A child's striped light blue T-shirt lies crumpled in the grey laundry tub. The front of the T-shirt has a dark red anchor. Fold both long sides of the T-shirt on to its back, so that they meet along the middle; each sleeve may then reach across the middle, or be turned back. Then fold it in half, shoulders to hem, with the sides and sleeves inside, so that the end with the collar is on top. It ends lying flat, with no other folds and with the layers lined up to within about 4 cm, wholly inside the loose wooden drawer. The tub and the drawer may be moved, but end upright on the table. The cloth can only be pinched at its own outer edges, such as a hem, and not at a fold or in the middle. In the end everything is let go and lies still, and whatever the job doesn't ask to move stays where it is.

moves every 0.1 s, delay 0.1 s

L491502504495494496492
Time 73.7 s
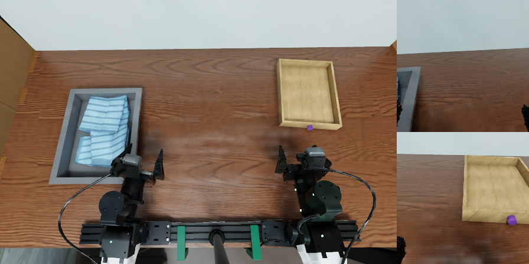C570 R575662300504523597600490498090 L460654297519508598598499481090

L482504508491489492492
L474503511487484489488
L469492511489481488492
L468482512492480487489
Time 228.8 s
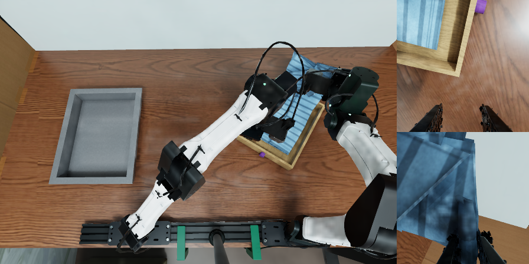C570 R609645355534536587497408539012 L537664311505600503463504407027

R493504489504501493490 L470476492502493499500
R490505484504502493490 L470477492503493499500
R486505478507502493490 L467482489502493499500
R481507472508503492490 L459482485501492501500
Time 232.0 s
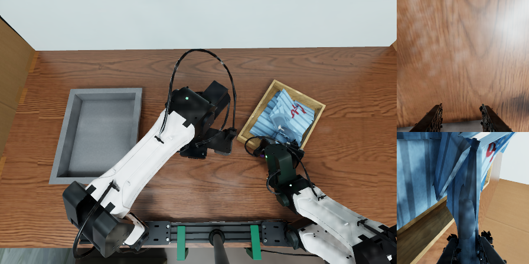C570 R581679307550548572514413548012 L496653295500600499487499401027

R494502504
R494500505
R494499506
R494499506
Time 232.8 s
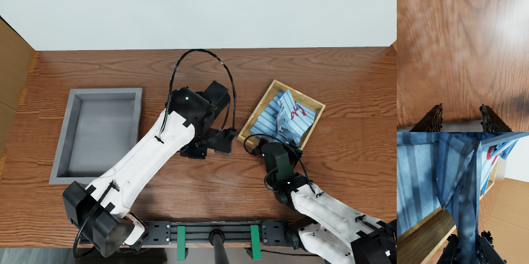C570 R580680307550550571518414548012 L496653295500600499487499401027

R498500501
hold
hold
hold
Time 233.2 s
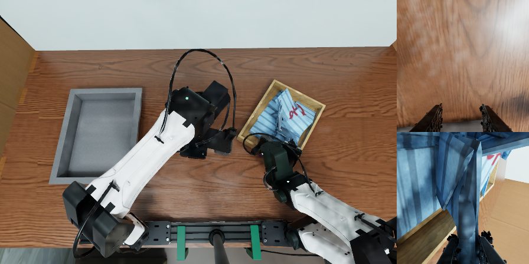C570 R579680308550550570517414549012 L496653295500600499487499401027

hold
hold
hold
hold
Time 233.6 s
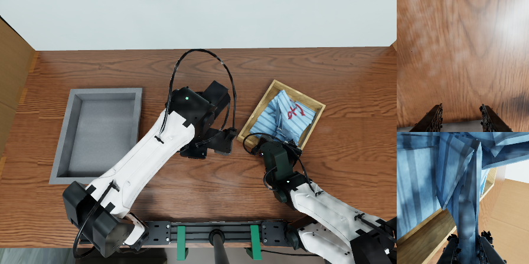C570 R579680308550550570517414549012 L496653295500600499487499401027

hold
hold
hold
hold
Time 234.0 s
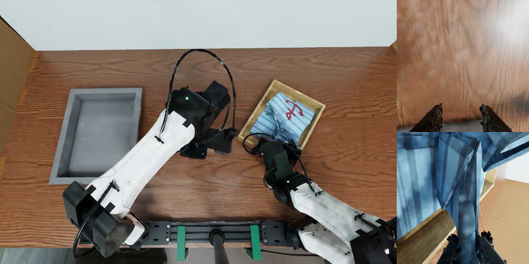C570 R579680308550550570517415549012 L496653295500600499487499401027

hold
hold
hold
hold
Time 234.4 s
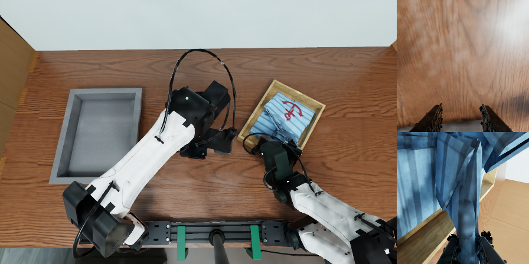C570 R579680308550551570517415549012 L496653295500600499487499401027

hold
hold
hold
hold
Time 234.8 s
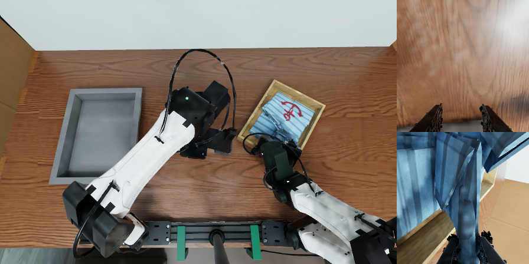C570 R579680308550551570517415549012 L496653295500600499487499401027

hold
hold
hold
hold
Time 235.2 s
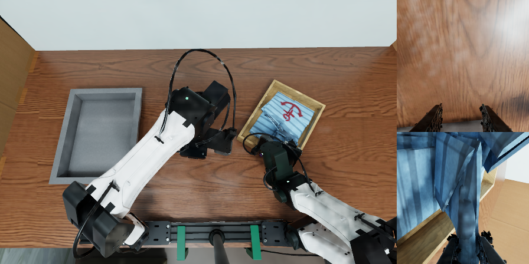C570 R579680308550551570517415549012 L496653295500600499487499401027

R500500500501500500520
R500500500501500500520
R501500500500500499515
hold
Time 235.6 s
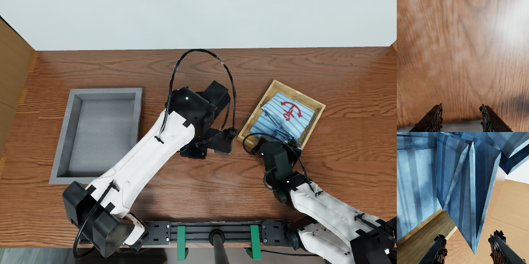C570 R579680308550550571517415549030 L496653295500600499487499401027

hold
hold
R497485487
R493470475
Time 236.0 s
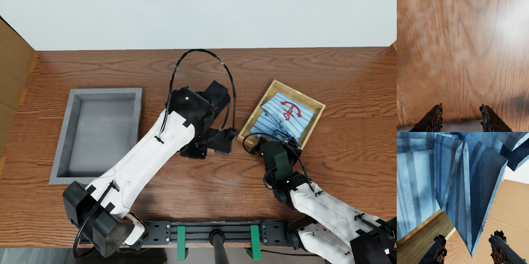C570 R579680307550551570516415551030 L496653295500600499487499401027

R502460474506502502500
R512458481512504505500
R520470480509505503500
R516482486504504501500
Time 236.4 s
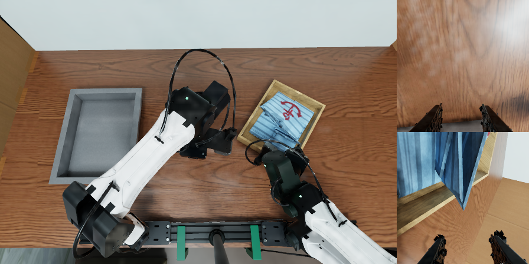C570 R579670298547552571516415551030 L496653295500600499487499401027

R516489486501503499500
R516491486
R515491486
R512492489
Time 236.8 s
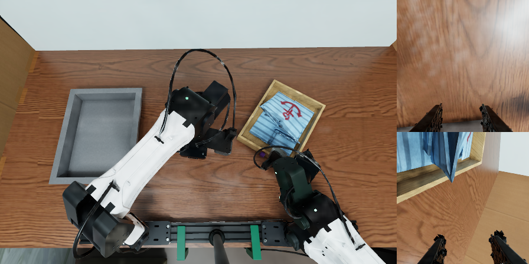C570 R583666293548550572517414548030 L496653295500600499487499401027

R510495491
R508496492
R508496492
R507495493
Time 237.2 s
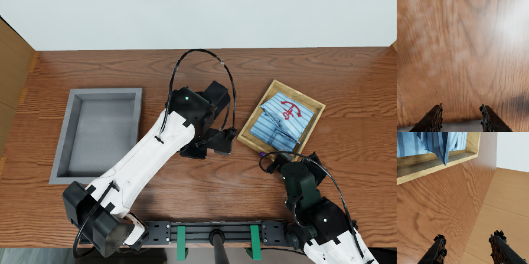C570 R586664290549549572517414548030 L496653295500600499487499401027

R507494493
R506495494
R505495497
R503495498
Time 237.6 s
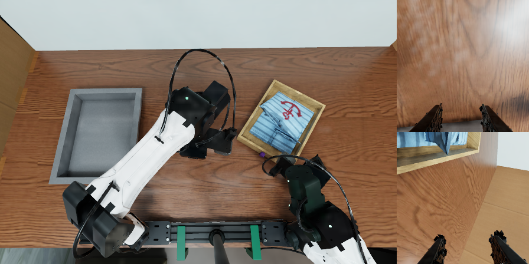C570 R587663288549550572516414548030 L496653295500600499487499401027

R503496499
R503496499
R502496499
R502496499
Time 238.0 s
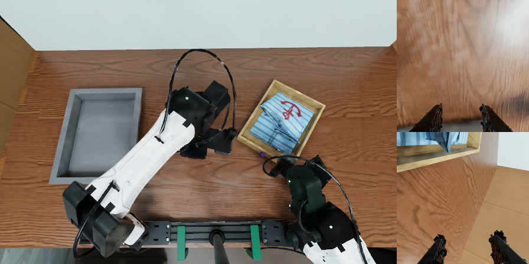C570 R588663288549550572516414549030 L496653295500600499487499401027

R502496500
R502497500
hold
hold
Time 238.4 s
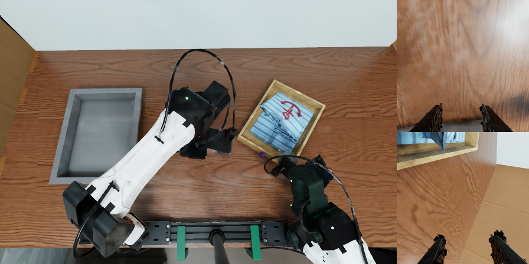C570 R588662288549549572517414548030 L496653295500600499487499401027

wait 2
R488505509501495502500
R477511518502489505500
R478513516500489504500
R473524515496486503500
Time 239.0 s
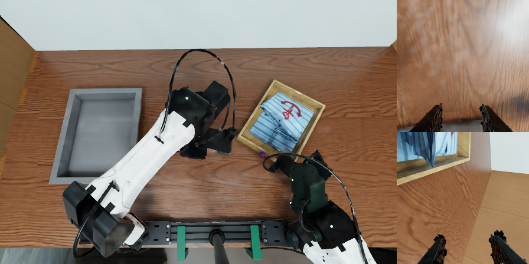C570 R585660292544547576520412543030 L496653295500600499487499401027

R468531517496484504500
R473530512495486503500
R474531510494485502500
R473528512496485503500
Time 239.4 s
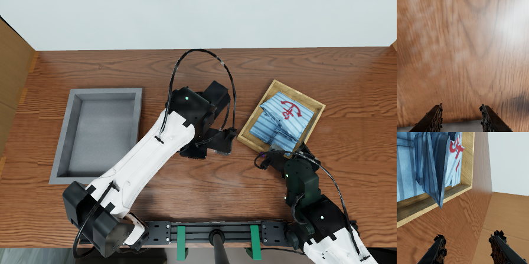C570 R577663299532547582519412543030 L496653295500600499487499401027

R473529512495485502500
R481529504494488500500
R484527501494490500500
R485523501496491501500
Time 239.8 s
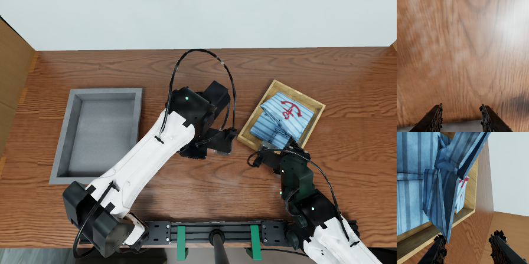C570 R570666304521547586517412544030 L496653295500600499487499401027

R486523502496492501500
R488523500495492500500
R490523498495493500500
R490521498496493500500
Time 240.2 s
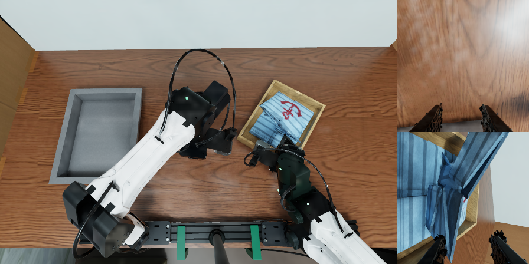C570 R567668307514548587516412545030 L496653295500600499487499401027

R491521497496494500500
R492520497496494500500
R494520496496495500500
R496519495496496500500
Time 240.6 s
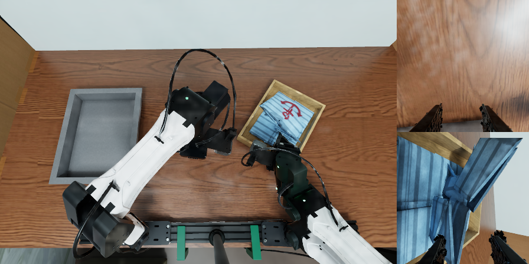C570 R564670309510548587514413547030 L496653295500600499487499401027

R499518493496498499500
R500517493496499499500
R501516493496499499500
R501516493496499499500
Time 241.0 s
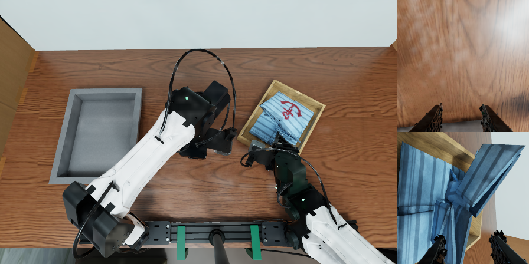C570 R563671309508549587514413547030 L496653295500600499487499401027

R500512494
R500507497
R500503498
hold
